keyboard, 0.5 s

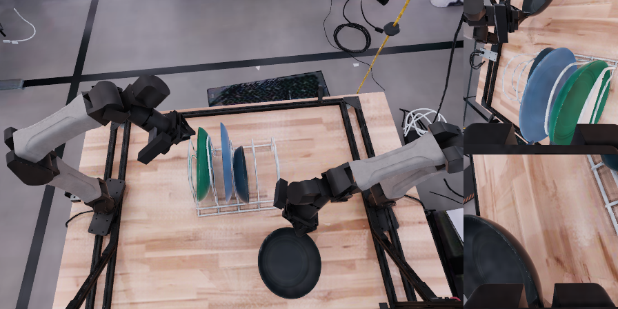R 130 934 180, -47 81 -35, 16 47 87, 3. L -176 722 418, 61 78 -15, -78 56 -27, 19. Camera 1028, -7 90 43, 100 8 0

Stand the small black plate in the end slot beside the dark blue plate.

R> a37 r72 w83 i6 q7 j18 x3
